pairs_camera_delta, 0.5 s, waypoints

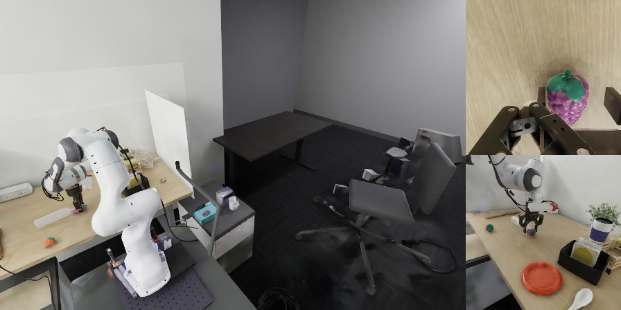R -930 327 1329, 2 89 46, 49 39 -78, 66. Camera 958, 0 -88 -48

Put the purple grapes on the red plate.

position x=-7 y=+3 z=+8 rotation rx=+1.1 ry=-0.5 rz=+0.8 grip=+1
